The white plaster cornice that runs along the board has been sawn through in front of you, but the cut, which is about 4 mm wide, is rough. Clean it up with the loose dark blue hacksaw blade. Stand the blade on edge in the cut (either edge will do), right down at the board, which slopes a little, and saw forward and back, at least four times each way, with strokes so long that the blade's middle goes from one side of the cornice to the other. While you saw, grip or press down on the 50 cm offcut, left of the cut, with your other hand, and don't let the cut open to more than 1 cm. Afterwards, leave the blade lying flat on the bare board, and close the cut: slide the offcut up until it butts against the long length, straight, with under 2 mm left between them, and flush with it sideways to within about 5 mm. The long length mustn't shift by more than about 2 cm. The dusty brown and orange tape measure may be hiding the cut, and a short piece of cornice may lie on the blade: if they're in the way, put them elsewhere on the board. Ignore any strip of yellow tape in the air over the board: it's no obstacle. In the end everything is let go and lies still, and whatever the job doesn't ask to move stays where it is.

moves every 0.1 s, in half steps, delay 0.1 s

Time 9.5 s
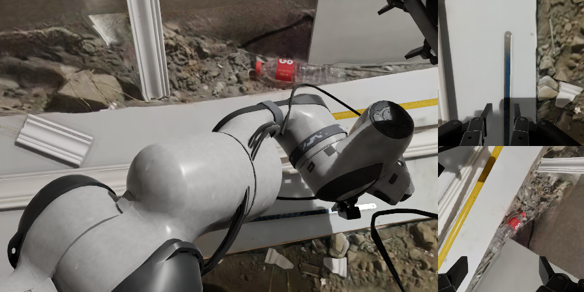C563 R577654384466586537441449563088e628584245 L564730333500600502514502401030e474612272

L503546495
L507550496
L510546500
L513538505
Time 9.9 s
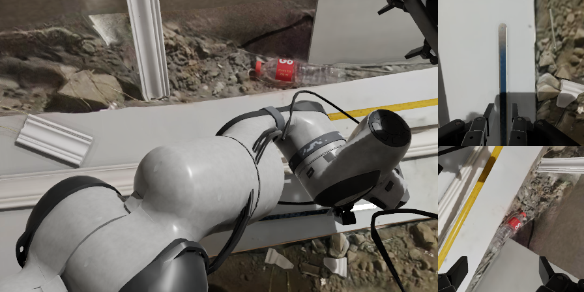C563 R577654384466586537441449563088e628584245 L562736331497600501512501401026e475614272

L515532508501500494500
L515526508501500494500
L515520508501500494500
L515518506504500493500
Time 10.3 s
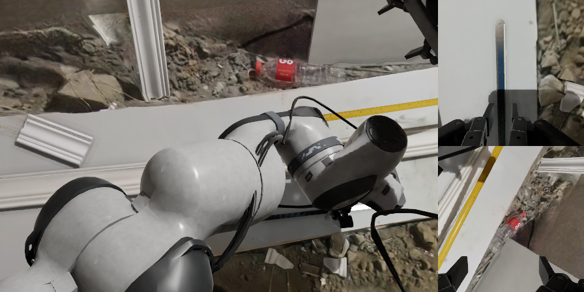C563 R577654384466586537441449563088e628584245 L562740331497600500512500401026e476617273

L515516506504500493500
L513516505504500493500
L511514505501500494500
L511514505501500494500
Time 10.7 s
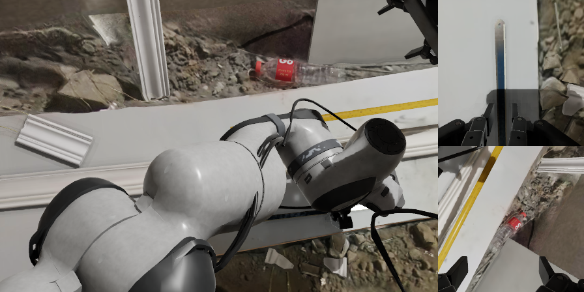C563 R577654384466586537441449563088e628584245 L563742331497600500512501401026e476618274

L511514505501500494500
L511516505501500494500
L513512505503500495500
L513510505503500495500
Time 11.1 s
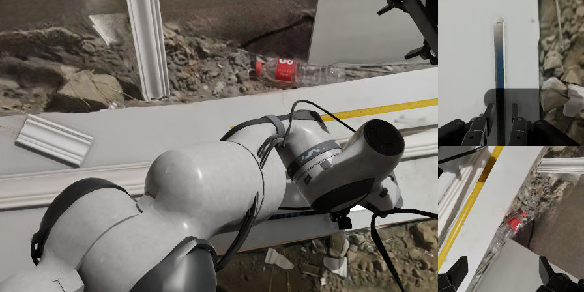C563 R576654384466586537441450563088e628584245 L562743331497600500512500401026e477619274

L513510505504500493500
L513508505502498492500
L511508505502498492500
L510508502501498494500
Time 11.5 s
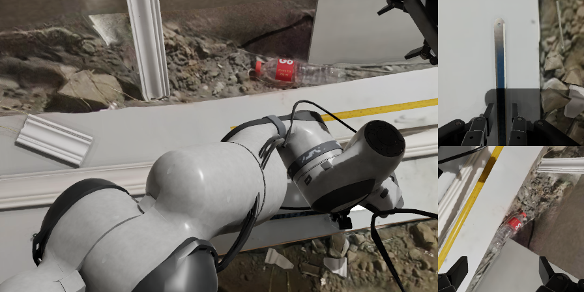C563 R576654384466586537441450563088e628584245 L563743332497600501511501401026e477619274

L510508502501498494500
L510508502501498494500
L510508502501498494500
L510508502501498494500
L510508502
L506508499
